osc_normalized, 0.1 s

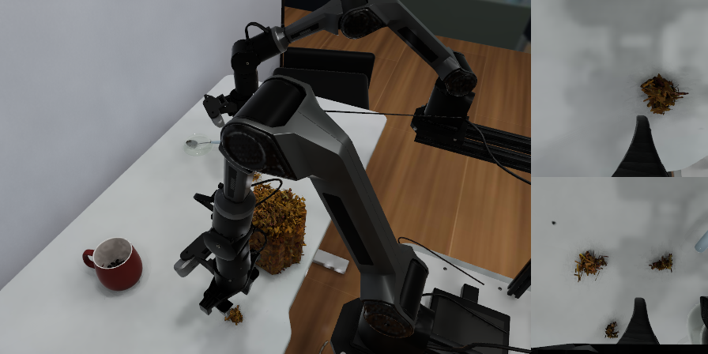R 461 -128 103, 1 -7 -100, 75 -66 5, 52. L 261 297 66, -1 0 -100, -21 -98 0, 51. Camera 39 618 780, 31 -64 -71, -90 -43 0

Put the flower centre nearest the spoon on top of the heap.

[0.008, -0.005, -0.034, 0.000, 0.000, 0.000, -0.05, 0.000, 0.000, 0.000, 0.000, 0.000, 0.000, -0.04]
